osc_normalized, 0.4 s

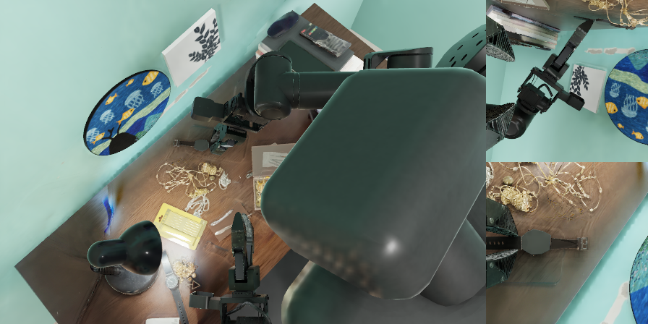R 401 -110 29, 32 29 -90, 58 -81 -5, 18. L 196 9 180, 66 -74 10, 10 22 97, 54. Camera 117 103 1018, 18 -22 -96, -77 -64 0

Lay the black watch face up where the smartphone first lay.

[0.008, 0.009, -0.063, -0.037, -0.012, 0.002, 1.00, 0.000, 0.000, 0.000, 0.000, 0.000, 0.000, -0.16]
